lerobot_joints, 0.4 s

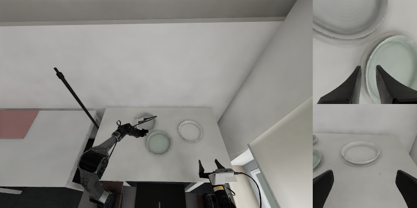R joints 5 0 2 0 18 0, 176 -283 147, 96 7 -25, 7 -100 0, 88. L joints -17 104 -66 -32 37 3, 380 117 80, 28 -38 -88, -2 -92 39, 19. Camera -41 -6 921, 65 3 -76, 3 -100 -2
{"right_j1.pos": 5.1, "right_j2.pos": -0.5, "right_j3.pos": 2.1, "right_j4.pos": -0.2, "right_j5.pos": 17.7, "right_j6.pos": 0.4, "right_grip.pos": 100, "left_j1.pos": -16.7, "left_j2.pos": 103.8, "left_j3.pos": -66.2, "left_j4.pos": -32.5, "left_j5.pos": 36.6, "left_j6.pos": 2.7, "left_grip.pos": 22}

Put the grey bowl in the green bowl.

{"right_j1.pos": 5.1, "right_j2.pos": -0.5, "right_j3.pos": 2.1, "right_j4.pos": -0.2, "right_j5.pos": 17.7, "right_j6.pos": 0.4, "right_grip.pos": 100, "left_j1.pos": -9.0, "left_j2.pos": 107.5, "left_j3.pos": -75.5, "left_j4.pos": -29.2, "left_j5.pos": 43.0, "left_j6.pos": -0.5, "left_grip.pos": 22}
